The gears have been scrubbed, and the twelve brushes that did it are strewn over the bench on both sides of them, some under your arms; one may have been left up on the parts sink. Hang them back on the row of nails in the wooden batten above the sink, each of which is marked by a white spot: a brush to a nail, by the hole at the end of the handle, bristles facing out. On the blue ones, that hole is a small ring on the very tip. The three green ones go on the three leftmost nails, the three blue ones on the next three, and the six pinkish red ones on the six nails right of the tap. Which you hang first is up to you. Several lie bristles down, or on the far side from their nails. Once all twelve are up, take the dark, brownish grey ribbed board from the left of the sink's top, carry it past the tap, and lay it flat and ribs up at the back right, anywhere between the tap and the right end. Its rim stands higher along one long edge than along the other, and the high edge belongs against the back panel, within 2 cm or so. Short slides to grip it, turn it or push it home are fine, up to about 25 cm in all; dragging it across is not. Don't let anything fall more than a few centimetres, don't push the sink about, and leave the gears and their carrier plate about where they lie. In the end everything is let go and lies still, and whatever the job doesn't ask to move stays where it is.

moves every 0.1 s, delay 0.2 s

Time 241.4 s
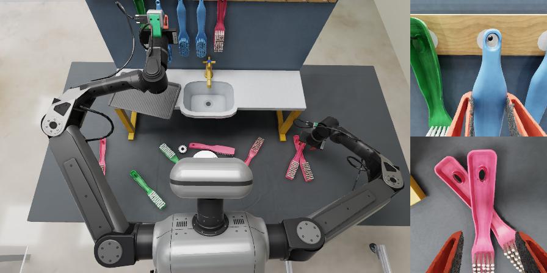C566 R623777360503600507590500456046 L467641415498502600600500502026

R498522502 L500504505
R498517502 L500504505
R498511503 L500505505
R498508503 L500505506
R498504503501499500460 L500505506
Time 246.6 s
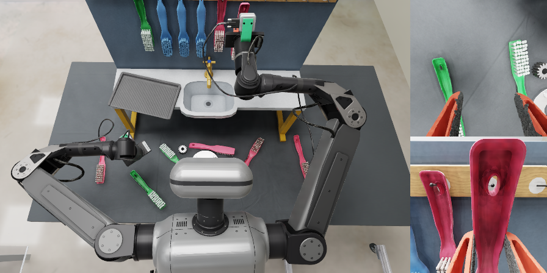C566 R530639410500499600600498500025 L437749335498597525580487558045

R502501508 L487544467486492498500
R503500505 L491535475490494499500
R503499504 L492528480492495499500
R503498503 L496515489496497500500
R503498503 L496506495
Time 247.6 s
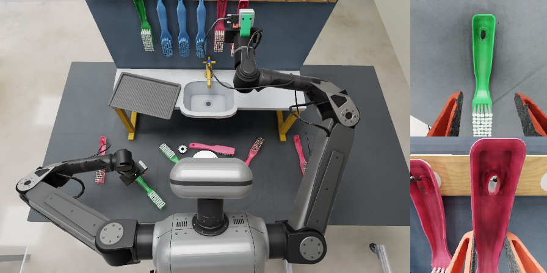C566 R530642416500500600600498500025 L432772319501600501571499570045

R503496499
R503498499
R502499500
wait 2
R502501500 L499510499
R503502499500501500490 L498520499
R503503500 L499529499
R503503501 L500532499500499500500
R502503503 L502531499
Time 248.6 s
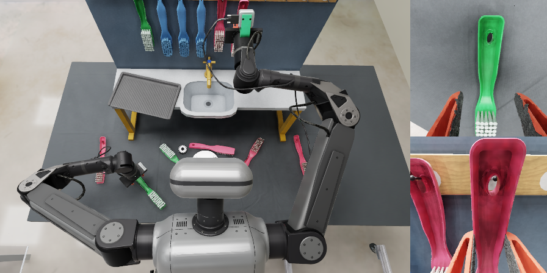C566 R530642415501500600600497499025 L430777318500600501570500571045

R502503504 L503529500
R502503504 L503522501
R502501505 L503517501
R501500505 L503511501
R501499505 L503507501
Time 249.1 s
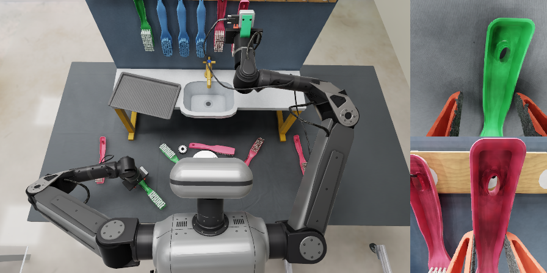C566 R531642416501500600600497499025 L429790318499600500569501572045

R500500504 L503504502501501499460
R500500504 L503502502501501499460
R499500504 L502502501500501499468
R499500505 L502502500500501499476
R499500503 L502502500500500500476
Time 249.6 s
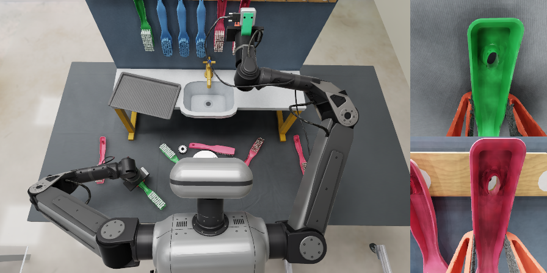C566 R532642418502500600600498498025 L430792318499600501569500572025

L502501501500500500476
L502501501
L502501500
L502501500
L502502500
L502502500
L502501500
L502501500
L502501500
R500500504 L502493501
R500500507 L502485501
R499502509 L502471508503502500490
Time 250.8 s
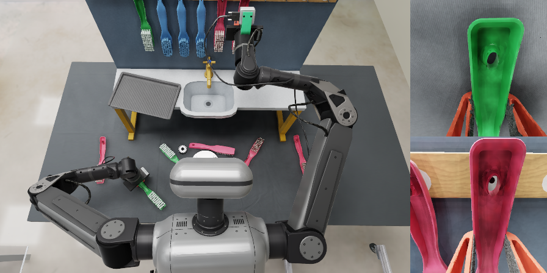C566 R532642419502500600600498498025 L430792318499600501570500572025

R499504509 L501460518506503500490
R499505508 L498450527510504502490
R499505506 L497444531512506504490
R499503503500500500521 L499439534514508505490
R499502501500500500521 L499437536515509505490
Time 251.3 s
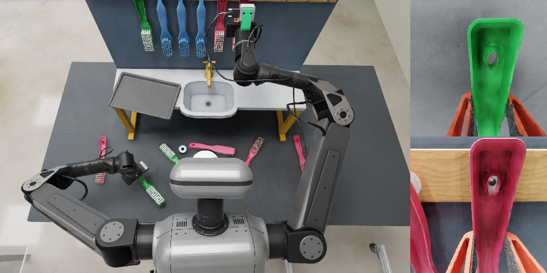C566 R532643423502500600600498498025 L431777324498600508573496568025

R499501496500500500518 L501436537516510505490
R499501491 L501436538517510506490
R499501479 L502437537517509506490
R501501470 L504437537518508506490
R513513469496500500505 L504436536518508506490
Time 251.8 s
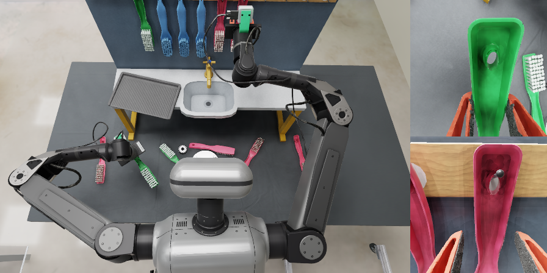C566 R531644421502499600600497498045 L430749341492594533583487555025

R525526473492501500505 L504436536518509507490
R538538474489501500500 L502435536518508508490
R544544473487501500500 L502435536518507508490
R548548472486500500500 L502434535518507508490
R550549471485500500500 L502433534519507509490
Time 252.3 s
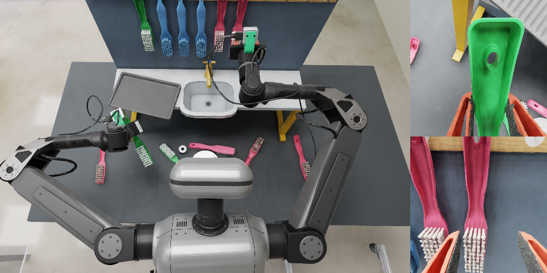C566 R536654406500509600600496500050 L431720357489580559591484538025

R551550471485500499500 L502433533519507509490
R550550472485500499500 L502433533518506509490
R549551472485499500500 L503433534519506508490
R550552472485499500500 L504433534519507508490
R551553472485500500500 L504435534519507507490
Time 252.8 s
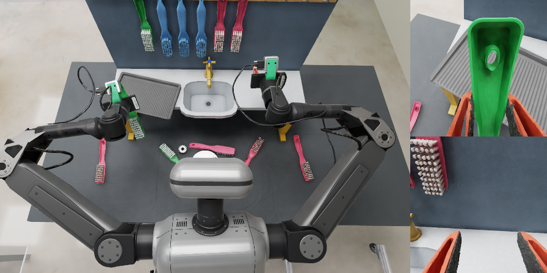C566 R555677392497532595600494505050 L431690374487558581597489523025

R551553472485501500500 L504435535519506506490
R549554472485501500500 L505437536519506506490
R549555473485500500500 L505437536519506506490
R548557473484500500500 L505440534518506505490
R548559473483501501500 L504443532518505505490
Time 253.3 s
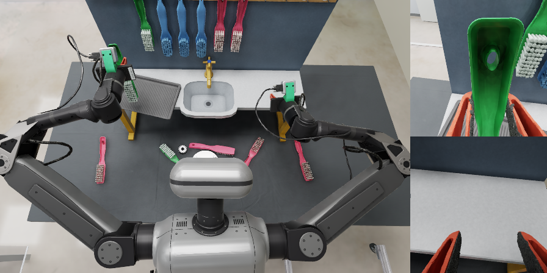C566 R574700380494553585599494511050 L433660392492528596600496509025

R547559473483501501500 L504450527515504504490
R547559475484501501500 L504456522512503504490
R547560476484501500500 L504475520507501502490
R546561475484501500500 L503490520504500501490
R544561476485501501500 L504499518
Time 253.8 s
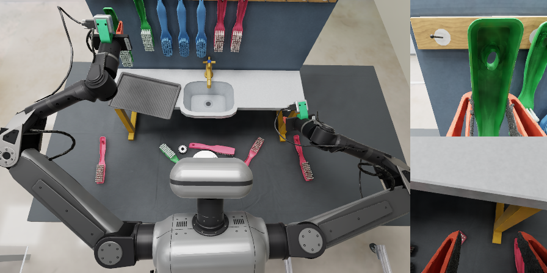C566 R592725370491571569598496517050 L434639407498505600600501502025

R543562477485501501500 L503503515
R543563478485501500500 L503500510
R541563478486501500500 L502498507
R536558479488502500500 L502497505
R532553480490503499500 L502498504
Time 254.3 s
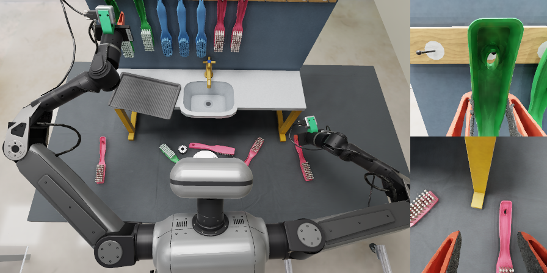C566 R611752362489585552598499521050 L434638415498503600600501502025

R524543483492503499500 L502497503
R518535486493503499500 L503497503
R509521491496501499500 L502496501
R501509495 L502496500
R497503498 L502496499
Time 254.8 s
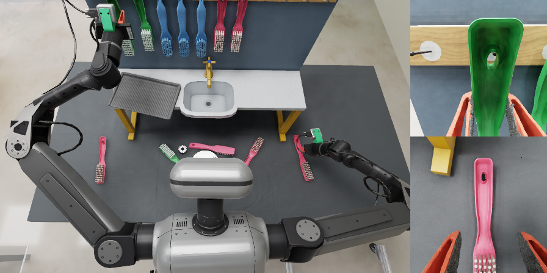C566 R624772356493591542599500517050 L434639417498503600600501502025

R498501499 L502496499
R498501499 L502496499
R498501499 L502496499
L502497499
L501498499
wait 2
R499509503 L501502499
R498518506 L502504499
R496527509 L501505501
R495532510 L500505503
